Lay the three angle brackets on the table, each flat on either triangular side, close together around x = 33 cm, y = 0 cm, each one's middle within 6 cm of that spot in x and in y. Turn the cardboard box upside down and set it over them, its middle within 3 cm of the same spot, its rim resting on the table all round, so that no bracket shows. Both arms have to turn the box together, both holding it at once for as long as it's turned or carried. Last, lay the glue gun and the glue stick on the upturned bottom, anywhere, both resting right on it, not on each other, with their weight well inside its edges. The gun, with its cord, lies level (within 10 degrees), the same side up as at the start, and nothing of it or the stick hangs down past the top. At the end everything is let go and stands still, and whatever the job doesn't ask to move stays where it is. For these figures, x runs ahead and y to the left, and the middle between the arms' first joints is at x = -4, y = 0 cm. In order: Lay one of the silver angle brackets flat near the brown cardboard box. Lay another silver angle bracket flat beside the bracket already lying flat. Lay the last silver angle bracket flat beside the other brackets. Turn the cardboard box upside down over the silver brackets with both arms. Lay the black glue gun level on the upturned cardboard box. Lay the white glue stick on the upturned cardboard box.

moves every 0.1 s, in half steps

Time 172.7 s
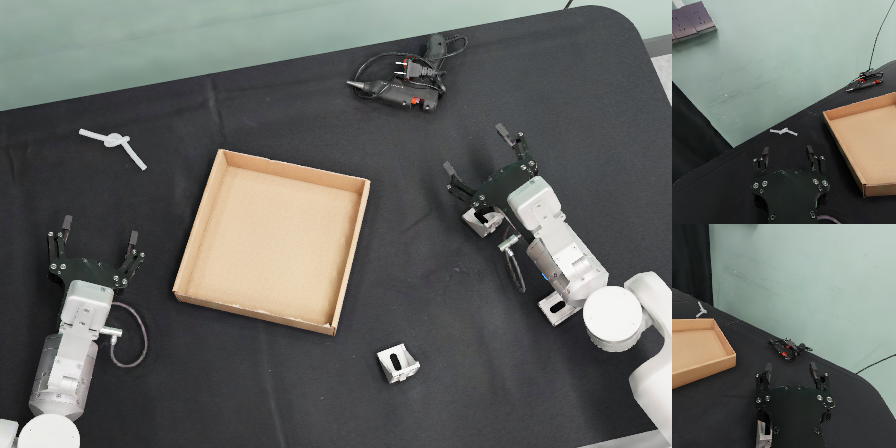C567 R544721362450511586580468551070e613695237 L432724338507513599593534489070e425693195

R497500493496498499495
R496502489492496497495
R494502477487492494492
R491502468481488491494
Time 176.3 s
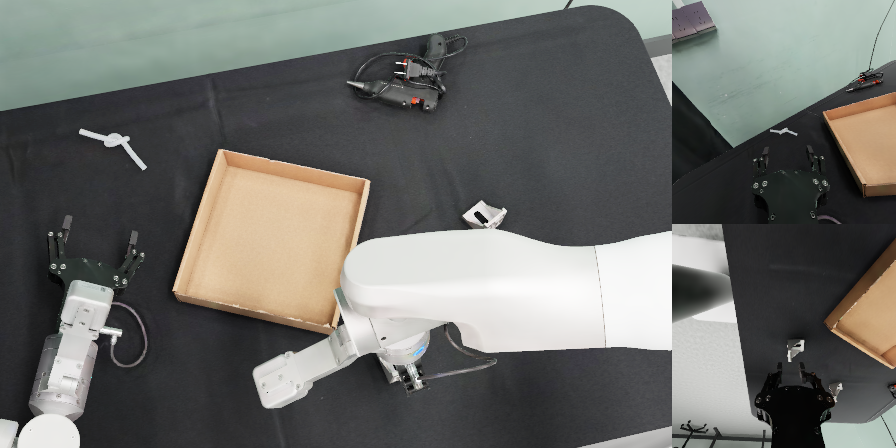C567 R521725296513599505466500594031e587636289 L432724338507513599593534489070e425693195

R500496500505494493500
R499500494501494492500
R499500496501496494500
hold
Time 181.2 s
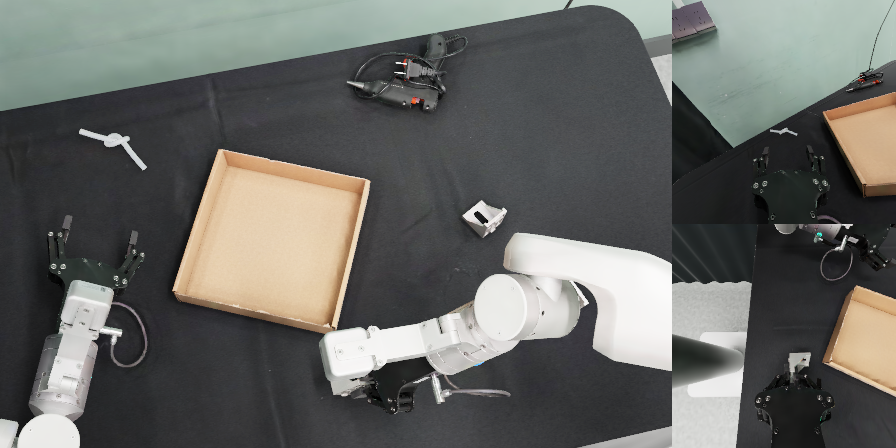C567 R506730290439579487478499598006e617652275 L432724338507513599593534489070e425693195

R481504483490508537494
R480506485490508537494
R482510485492508537494
R482512487492508537494
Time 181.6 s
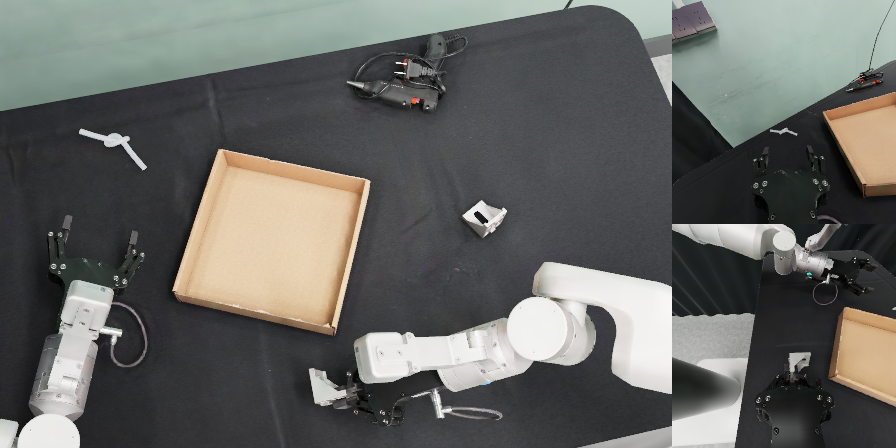C567 R501730287419558487483499598006e621658270 L432724338507513599593534489070e425693195

R486518488492508535495
R488522490492508533494
R492528488494506525494
R497528493495504515494
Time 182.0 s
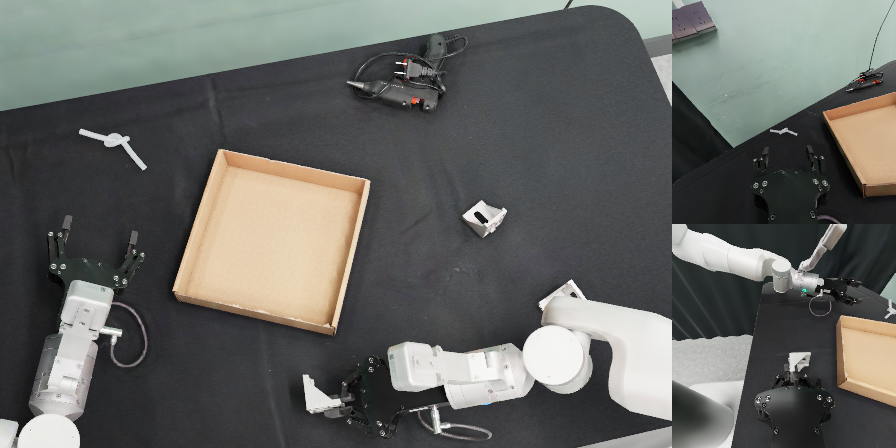C567 R499734285408539489487500599006e621665267 L432724338507513599593534489070e425693195

R497522495496502512494
R498514498499502506494
R498512498
R498512498499500504495
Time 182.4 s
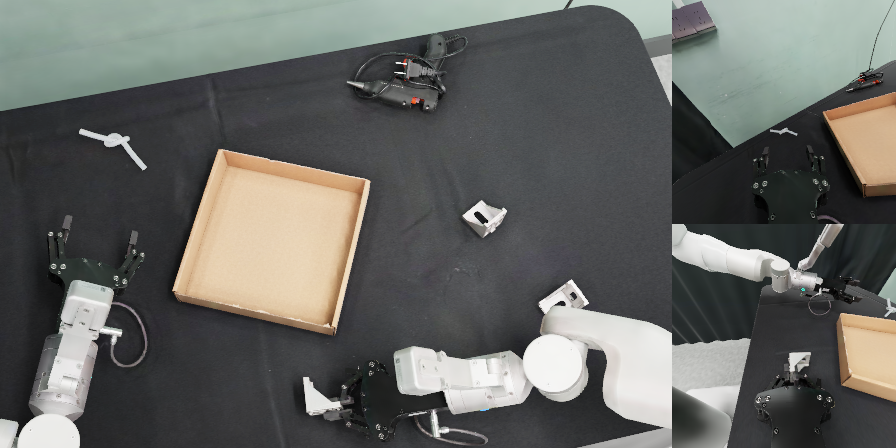C567 R498736285407535490489500599006e620668266 L432724338507513599593534489070e425693195

R499514496
R501514496
R501508496
R501506496
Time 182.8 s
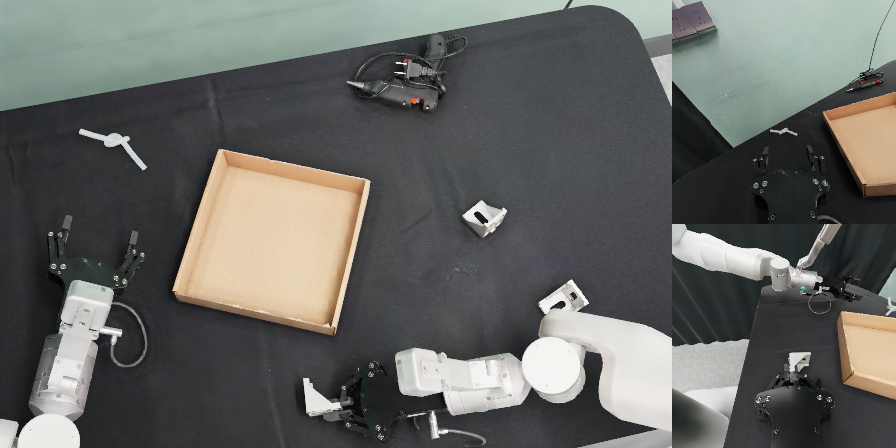C567 R498738285407534490489500599006e619670266 L432724338507513599593534489070e425693195

R499504496500500500516
R499502496500500500516
R501502496500500502513
R501502496
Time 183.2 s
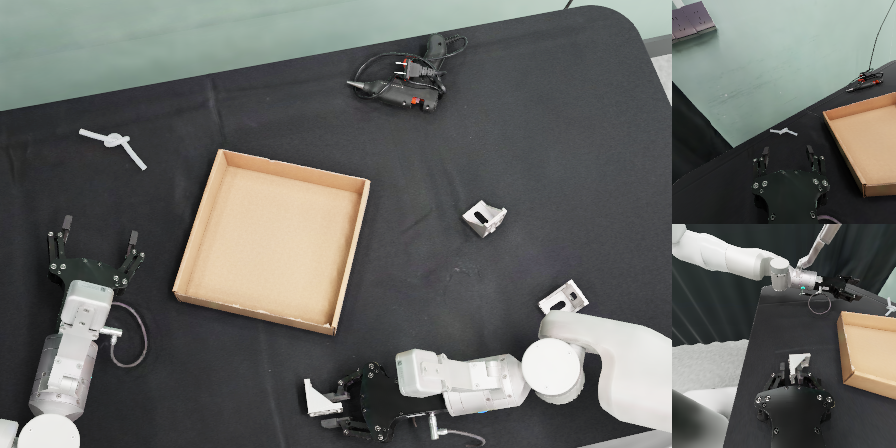C567 R498739285406534490489500599021e619670266 L432724338507513599593534489070e425693195

R501502496
R499500496
R499500496
R499500496
R501500496
hold
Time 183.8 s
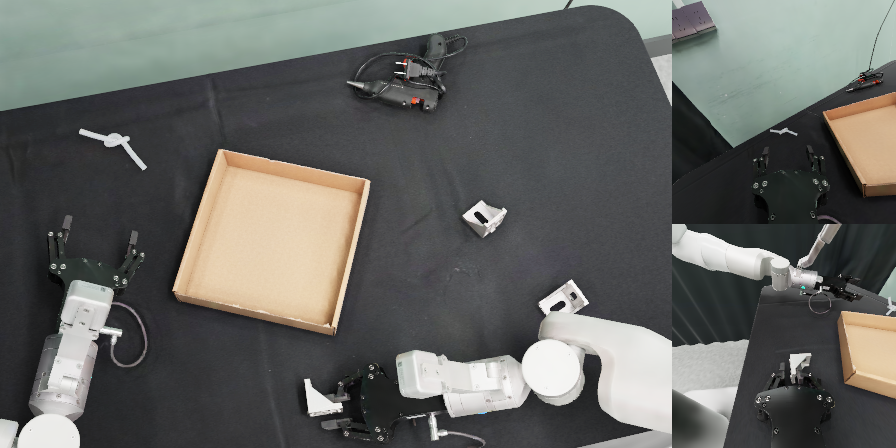C567 R498739285406533490489500599021e619670266 L432724338507513599593534489070e425693195

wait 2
R506498499
R510496502
R524488504
R536478506
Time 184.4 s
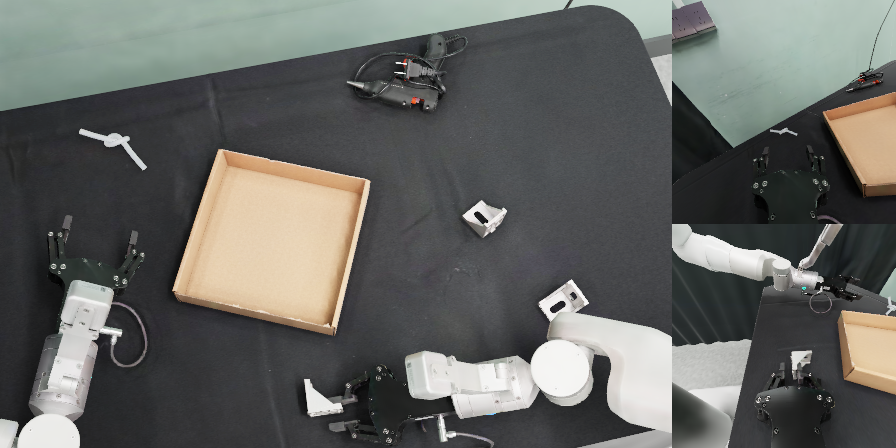C567 R502738284406533489488500599021e621668265 L432724338507513599593534489070e425693195

R548466514501502496500
R552460517501506492500
R553462525502512486500
R550466527503516482500
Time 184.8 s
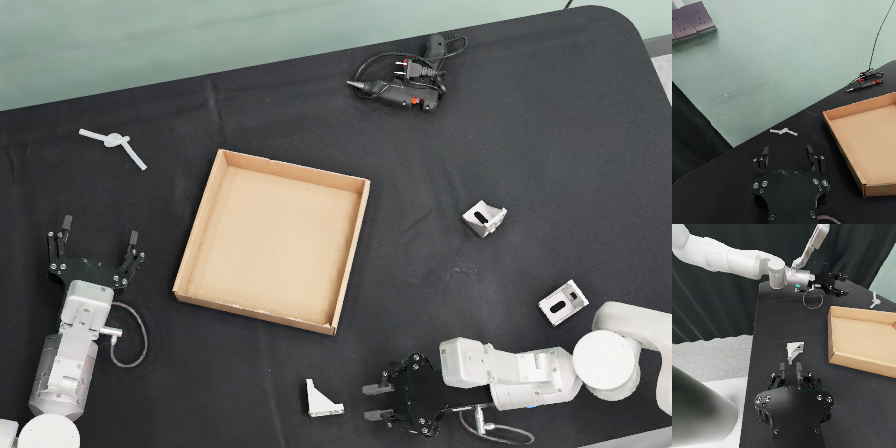C567 R512732287409541494494501600021e630660261 L432724338507513599593534489070e425693195

R548474530502520478500
R547484532500522474500
R547488532501522472500
R545486532501522472500
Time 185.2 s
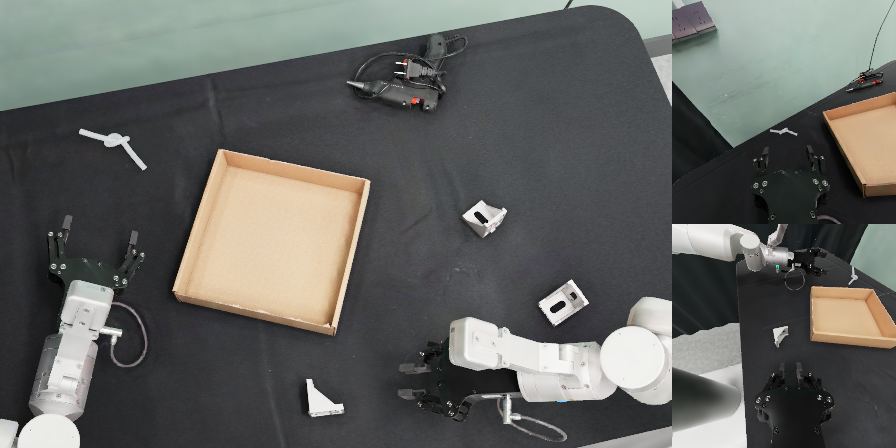C567 R521730292418556506508501600021e636653256 L432724338507513599593534489070e425693195

R545486532498522473505
R545486532496522473505
R547488532496524473505
R543486532496524473500
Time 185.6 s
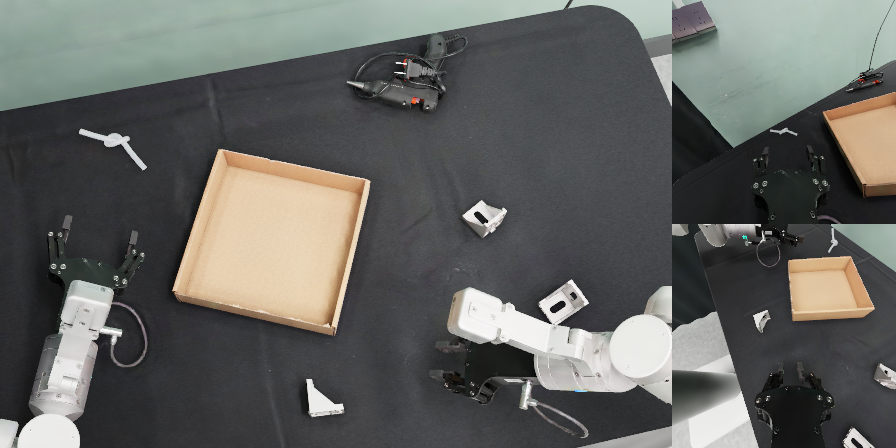C567 R532730299436575518528501596027e639648253 L432724338507513599593534489070e425693195

R543488532492522472500
R543486534492522474500
R543486534492522476500e495504507
R541488531490522476500e492508513
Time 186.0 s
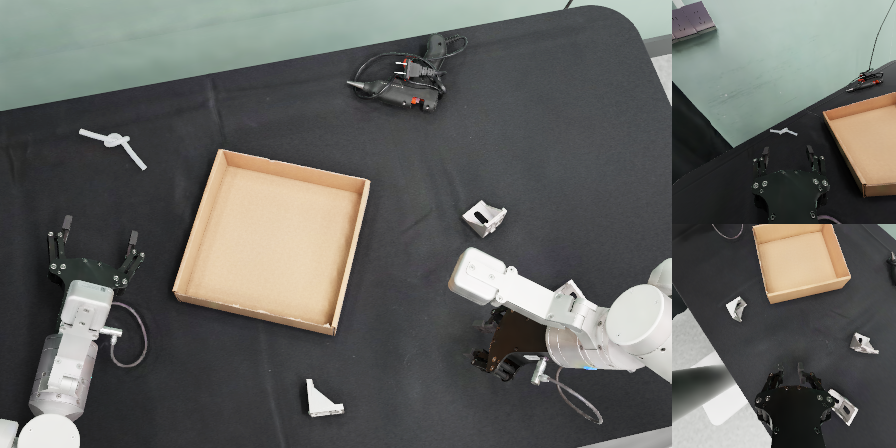C567 R543728304455587521544501590027e638647255 L432724338507513599593534489070e425693195

R542492529488522476500
R543492532488522476500
R543488536488522476500
R543488536486522477500
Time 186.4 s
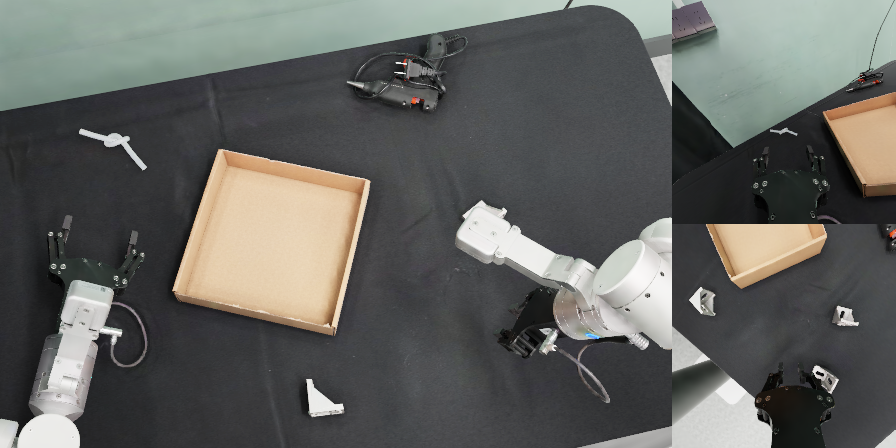C567 R553728309476596516558501581027e634647260 L432724338507513599593534489070e425693195

R543488536485522479500
R545490536486522477500e472458544
R545492534484522477500e465430551
R550486539484522477500
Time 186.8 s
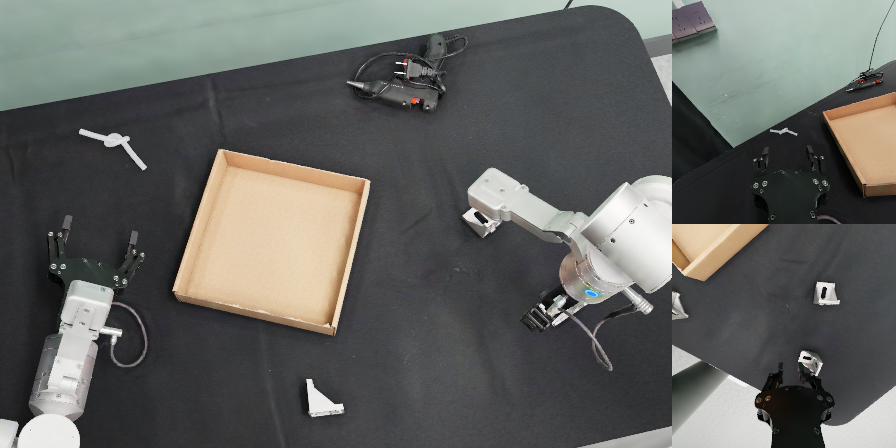C567 R561727314493600504571502570027e629641268 L432724338507513599593534489070e425693195

R531486534494514487500
R528488527494512489500
R530494517488514488500e465446529
R532492526490514486500
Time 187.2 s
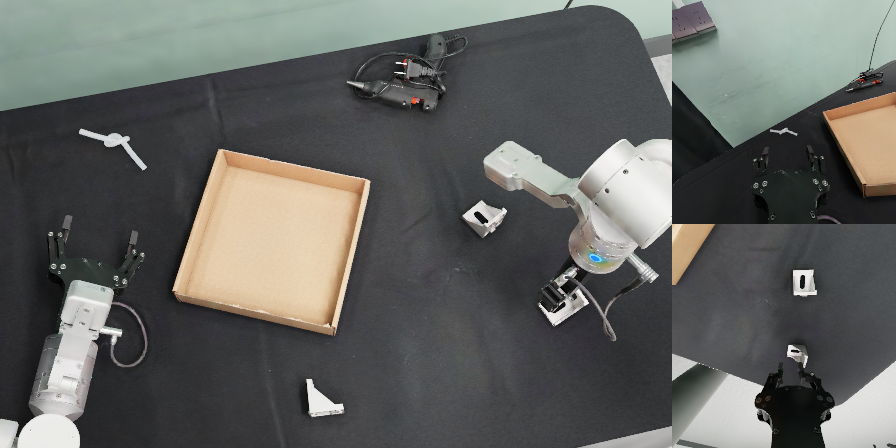C567 R567726317500600497577502564027e623632273 L432724338507513599593534489070e425693195

R521492522495508491500
R516494515495506493500e475468514
R517496509493506495500e471464515
R518494515495506493500
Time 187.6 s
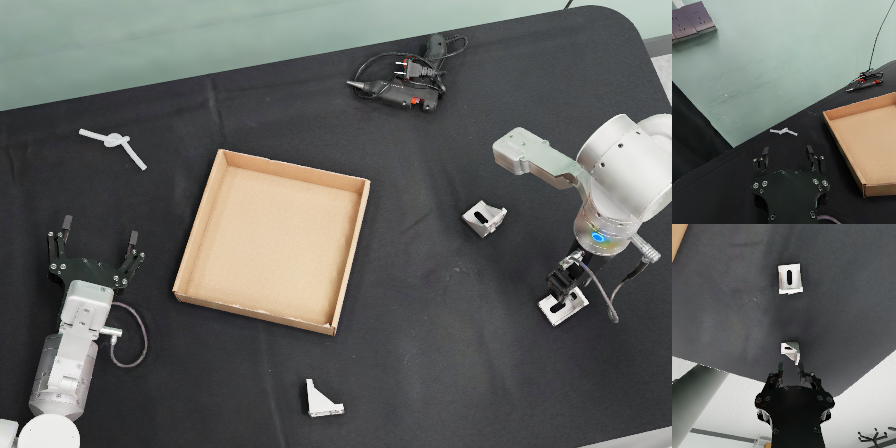C567 R570726319505599491581501559027e617625277 L432724338507513599593534489070e425693195

R518494515495508493500
R512496510497506495500
R514496511497504495500
R513496508495506495500
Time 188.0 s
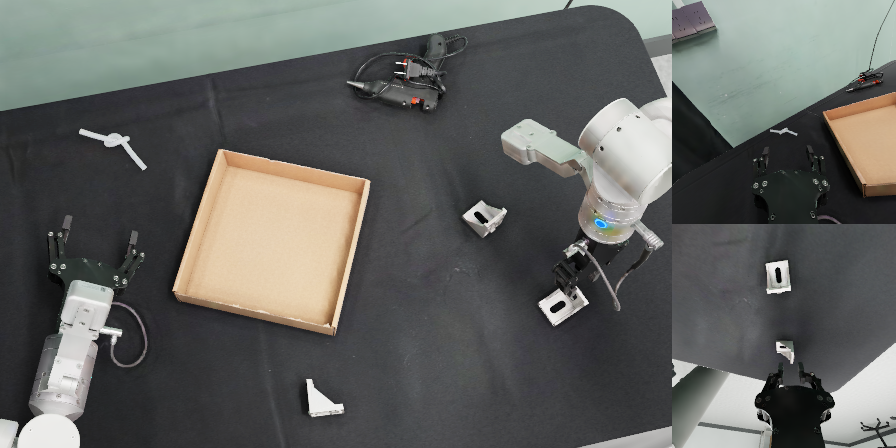C567 R573725321508599487583501555027e613622279 L432724338507513599593534489070e425693195

R511494510497504495500
R505496505
R504496503
hold
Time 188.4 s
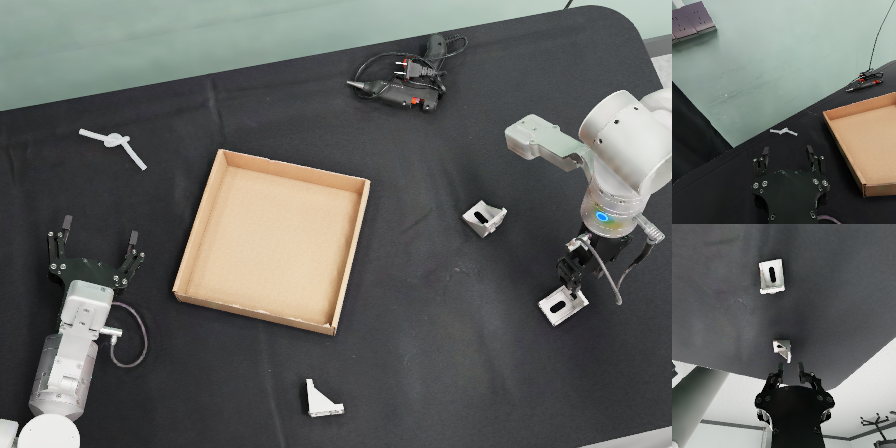C567 R574725322509599486584500554027e611620280 L432724338507513599593534489070e425693195

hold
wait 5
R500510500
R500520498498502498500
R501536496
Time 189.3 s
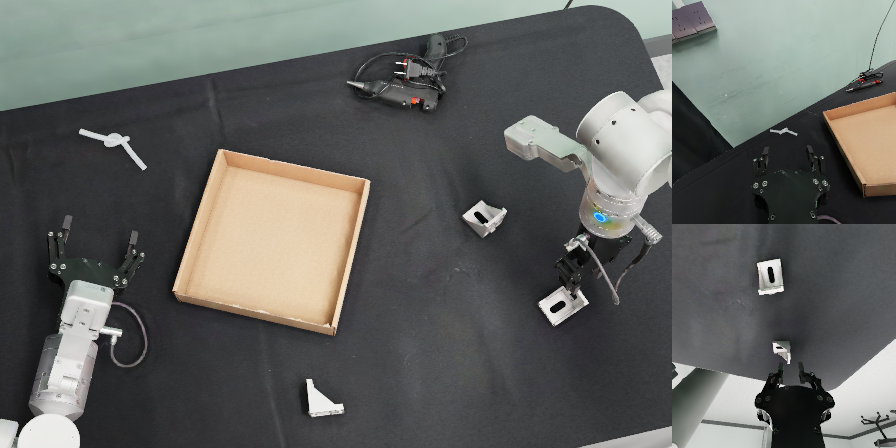C567 R574727322509598485584500554027e610621280 L432724338507513599593534489070e425693195

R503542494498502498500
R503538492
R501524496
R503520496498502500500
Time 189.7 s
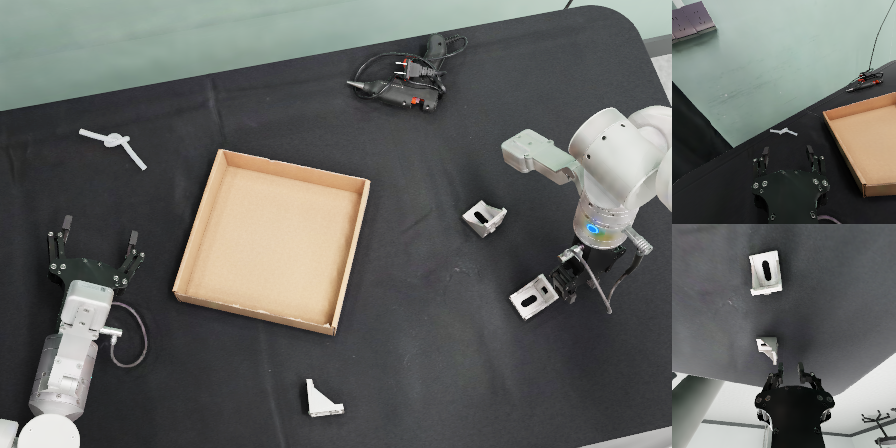C567 R575733321510598484585500553027e609624281 L432724338507513599593534489070e425693195

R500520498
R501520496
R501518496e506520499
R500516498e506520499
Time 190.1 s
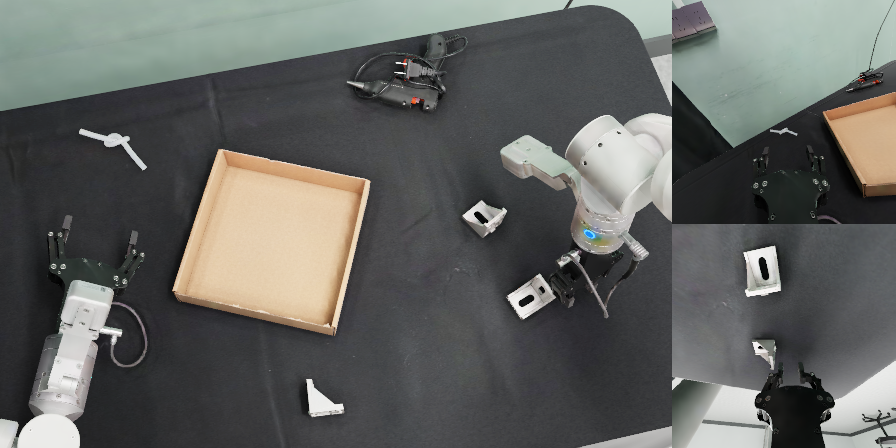C567 R575736320511598484585499553027e609626282 L432724338507513599593534489070e425693195

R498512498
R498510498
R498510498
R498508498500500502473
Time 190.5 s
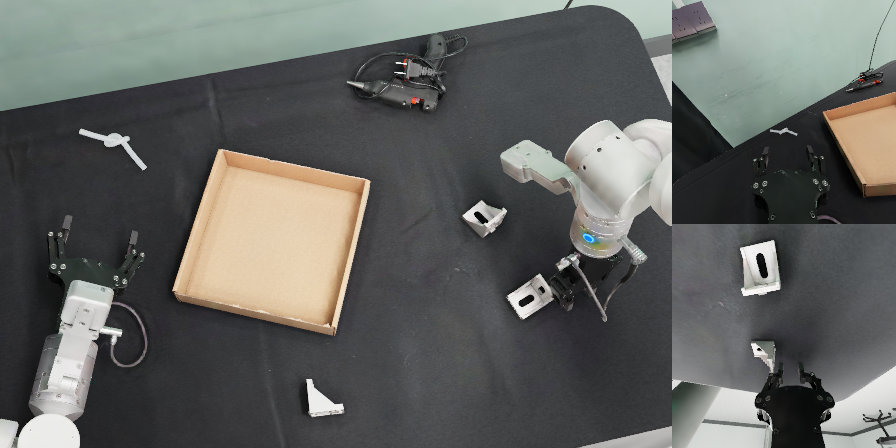C567 R575738320510598484585500553022e609628282 L432724338507513599593534489070e425693195

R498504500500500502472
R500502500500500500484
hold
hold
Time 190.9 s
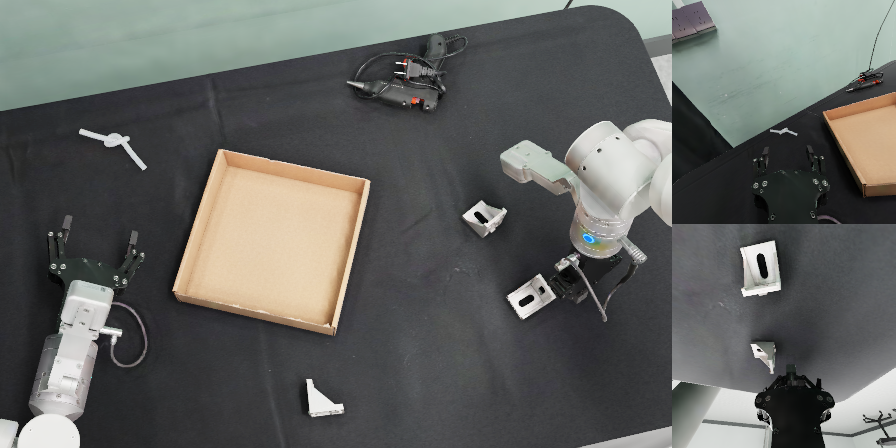C567 R575738320510598484585500553000e609628282 L432724338507513599593534489070e425693195

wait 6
R498492502500500500514
R497484504500500500507
R495464507502502500524
R490448509502502500519
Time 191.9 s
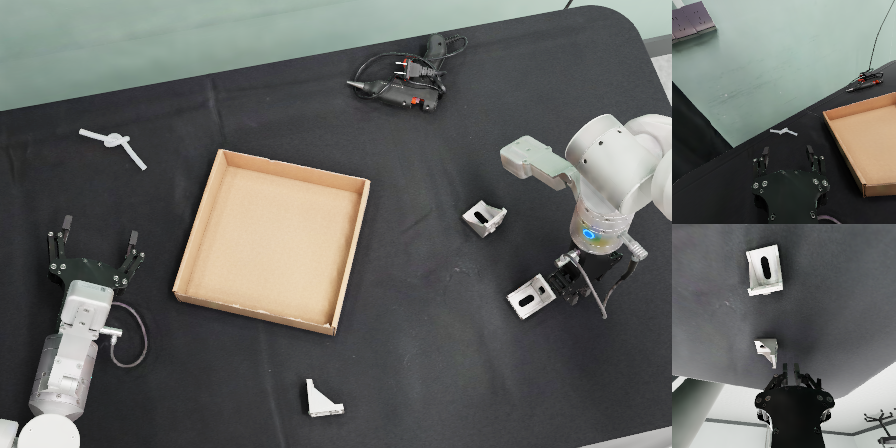C567 R574735320510598483585500552012e609626282 L432724338507513599593534489070e425693195

R482440513502502500517
R471442515504502501506
R471460513
R478480511
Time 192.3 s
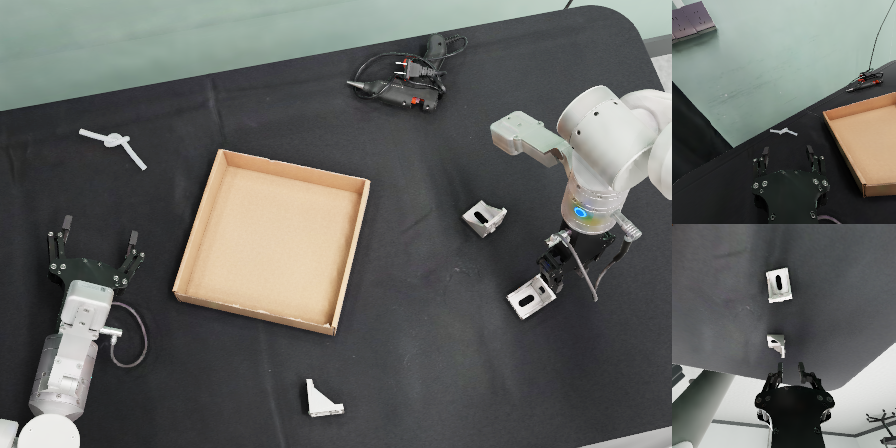C567 R568725322509598484586500551029e606619282 L432724338507513599593534489070e425693195

R485492508502500500500
R488492508
R493492507
R493498507
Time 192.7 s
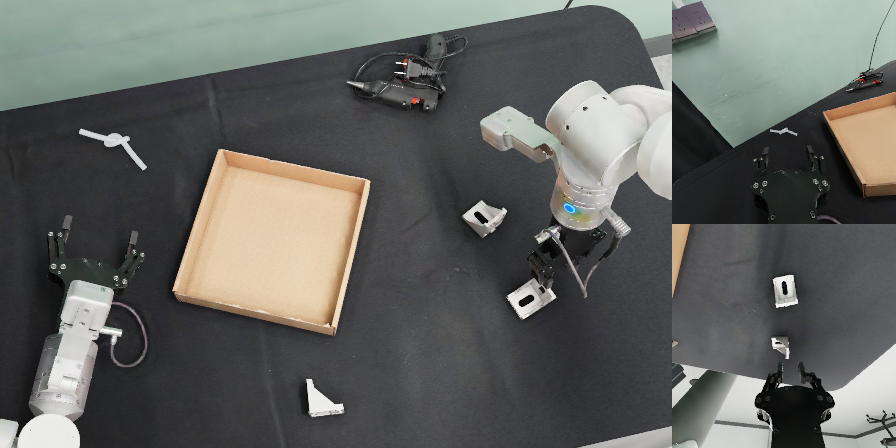C567 R566724323509598485586500551029e604618282 L432724338507513599593534489070e425693195

R491504507502502500500
R489508504
R496508501
R502504502
